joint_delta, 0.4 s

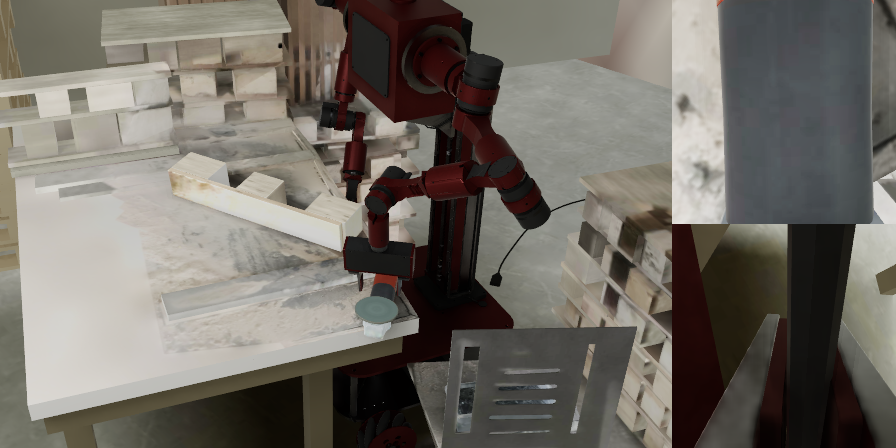R joints 104 -98 -159 -31 -89 16 72, 257 -25 -329, 61 47 -63, 78 -27 56, 7. L joints -9 17 43 -130 -85 57 72, 274 471 68, -15 -21 -97, -82 57 0, 85. Camera 1002 1906 1270, -33 -78 -54, -92 39 0

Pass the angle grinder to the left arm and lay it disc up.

R490493542515416490544493 L531500511511528465494498
